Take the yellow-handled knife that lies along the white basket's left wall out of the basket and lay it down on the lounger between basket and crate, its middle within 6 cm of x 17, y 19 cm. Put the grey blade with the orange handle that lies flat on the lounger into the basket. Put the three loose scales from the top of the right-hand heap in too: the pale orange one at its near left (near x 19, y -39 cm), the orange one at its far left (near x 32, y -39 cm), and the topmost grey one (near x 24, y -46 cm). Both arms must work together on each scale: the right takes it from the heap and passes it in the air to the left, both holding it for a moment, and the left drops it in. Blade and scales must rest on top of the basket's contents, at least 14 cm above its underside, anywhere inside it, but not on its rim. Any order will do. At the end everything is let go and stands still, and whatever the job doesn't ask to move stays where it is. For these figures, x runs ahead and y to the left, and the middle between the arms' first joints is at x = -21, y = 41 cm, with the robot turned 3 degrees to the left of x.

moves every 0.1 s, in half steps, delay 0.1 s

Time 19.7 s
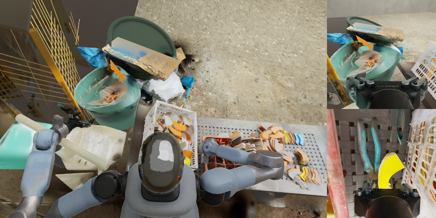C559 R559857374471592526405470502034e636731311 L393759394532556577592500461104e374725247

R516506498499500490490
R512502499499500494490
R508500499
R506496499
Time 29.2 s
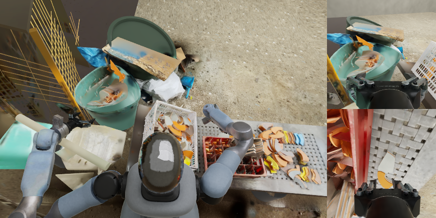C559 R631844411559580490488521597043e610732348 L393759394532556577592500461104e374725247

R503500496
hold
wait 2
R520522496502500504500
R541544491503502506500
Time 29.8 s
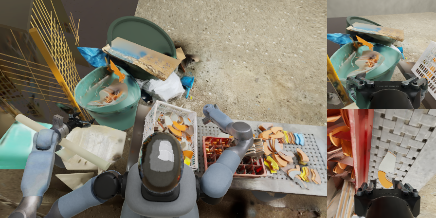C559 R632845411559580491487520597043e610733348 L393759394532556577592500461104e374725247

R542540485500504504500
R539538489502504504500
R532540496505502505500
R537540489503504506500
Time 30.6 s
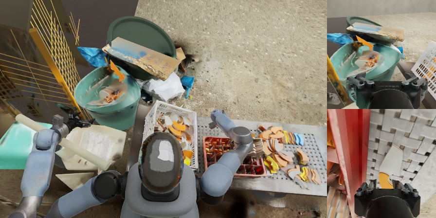C559 R645858408556583491489518598043e611739344 L393759394532556577592500461104e374725247

R508520499
R506516501
R506514501
R504514502
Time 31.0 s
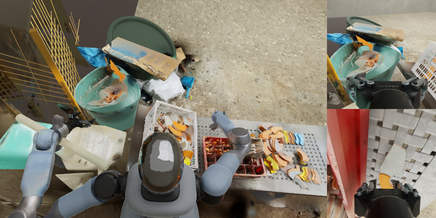C559 R647861407556583491489518598043e609741344 L393759394532556577592500461104e374725247

R504514502
R502514502
R500508502
R497504504
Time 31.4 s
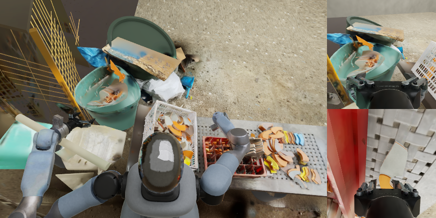C559 R648863407556583491489518598043e609743344 L393759394532556577592500461104e374725247

R495502505
R495504505
R494504503
R494502503
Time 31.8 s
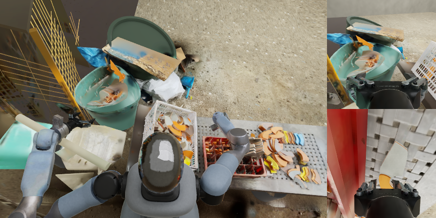C559 R648863407555583491489518598043e608743344 L393759394532556577592500461104e374725247

R496502502
hold
hold
hold
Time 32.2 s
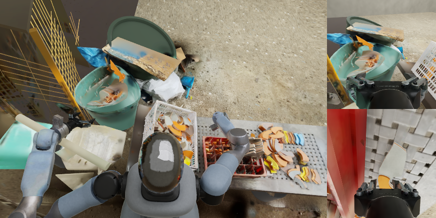C559 R648863407555583491489518598043e608743344 L393759394532556577592500461104e374725247

hold
R500500500500500500460
R500502500500500500460
R481460508500500500467
R462418517500500500467
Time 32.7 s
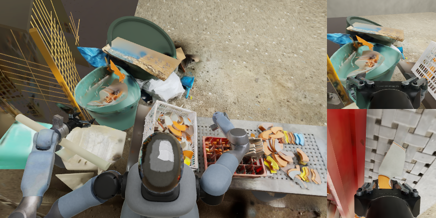C559 R646862407555583490490519598033e610740344 L393759394532556577592500461104e374725247

R453390528502498500467
R453392524
R473438511
R491478505
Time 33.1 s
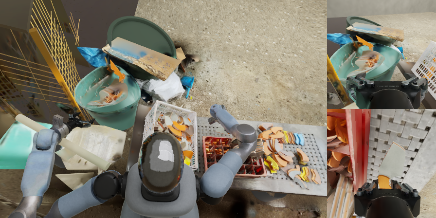C559 R637843412554584492489517598033e614731345 L393759394532556577592500461104e374725247

R505500493
R507500493
R507500493
R507500493
R505500495
R503500496
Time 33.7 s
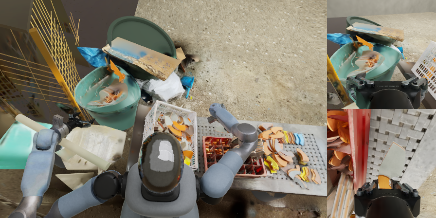C559 R638843412555583491489517598033e614730345 L393759394532556577592500461104e374725247

hold
hold
hold
hold
R482476500500492502490 L522496501507510505460
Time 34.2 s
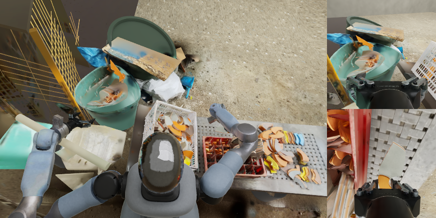C559 R638843411555583491489517598033e615729344 L393759394532556577592500461104e374725246

R464452502502484504490 L544492501513518510460
R457446507505482505490 L552496500511520511460
R452448506505480505490 L552496498511520511460e496474500
R452444502505478505490 L556494499514522512469e494472503
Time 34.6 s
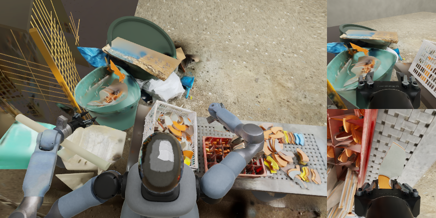C559 R631832411553585500476515596033e620722340 L403757395539550577585513449045e374723247

R454448502503480506490e520448485 L550498498510520513481
R452450500503480506490e517446488 L552496500511520511494
R449446498505478505490 L557492501514522512500
R453450496505480505490 L552496498511520511500
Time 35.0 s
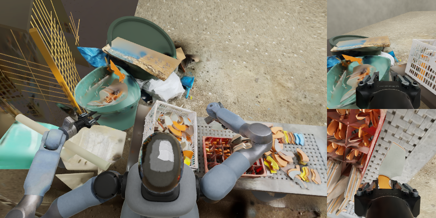C559 R623823411550586508465512593033e624715337 L412755395545547576576524440033e373721248

R449454492505480505490 L552494500511520511500
R444454489504478503490 L556494499514522512500
R448458486502480504490e512460482 L554494499511520511500
R446458484503480506490e510458483 L552496498511520511500
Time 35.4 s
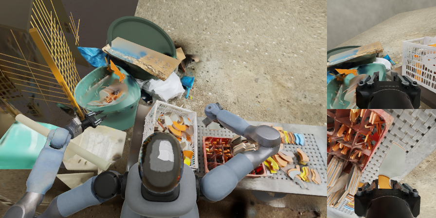C559 R613814408546587517452509587033e628709331 L422754395551545573565535433033e372720250

R446454484505478505490 L556494499514522512500
R448460484505480505490 L552496498511522511500
R443462481503480506490 L552496500511522511500
R443460479505478505490 L555494501514522512500
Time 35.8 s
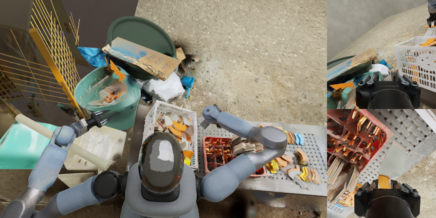C559 R604807405541588524441505581033e631703327 L432752395558543569551547428033e370719255

R445462482504480503490e506470483 L550494500513520510500
R443460481505480505490e504466485 L552494500513520510500
R441456481505478505490 L555496501514520512500
R447462478503480506490 L552494500511520511500
